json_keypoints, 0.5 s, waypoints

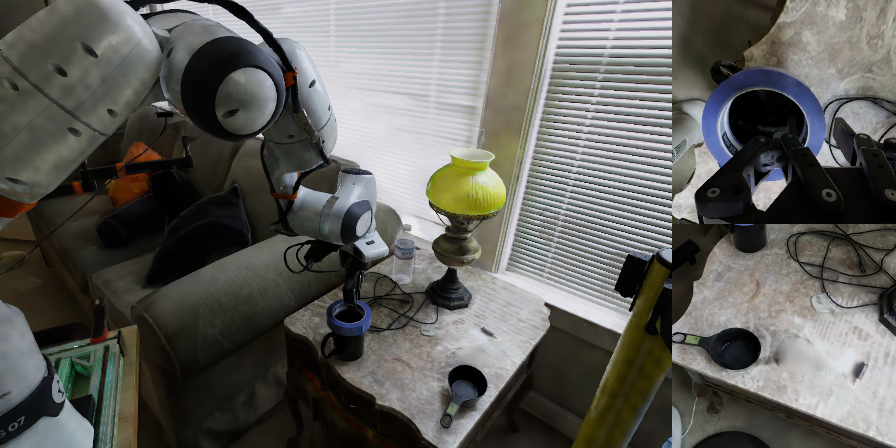R 592 234 116, 0 -1 -100, 64 77 0, 41. Camera 241 -444 717, 36 82 -45, 91 -41 0
{"arm": {"points": [591.9, 234.9, 236.2, 573.0, 210.8, 116.3, 611.4, 257.5, 116.1]}}

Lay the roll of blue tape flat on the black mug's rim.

{"arm": {"points": [604.9, 224.3, 325.9, 572.4, 183.9, 206.1, 638.3, 262.7, 205.7]}}
